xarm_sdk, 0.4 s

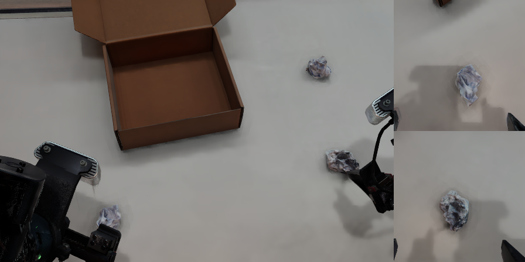R 335 -243 85, 49 30 -82, 53 -85 0, 88. L 270 169 81, 50 -23 -84, -43 -90 -1, 88. Camera 76 24 600, 53 -3 -85, -5 -100 0
right.set_servo_cartesian([335.5, -242.7, 85.2, -179.8, -35.0, 31.6])
right.set_gripper_position(850)
left.set_servo_cartesian([270.5, 169.4, 81.4, -179.3, -33.2, -26.0])
left.set_gripper_position(850)

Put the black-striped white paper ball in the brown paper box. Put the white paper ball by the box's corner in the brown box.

right.set_servo_cartesian([340.0, -239.0, 81.4, -178.9, -30.8, 33.5])
left.set_servo_cartesian([271.0, 163.1, 81.2, -180.4, -31.1, -26.2])
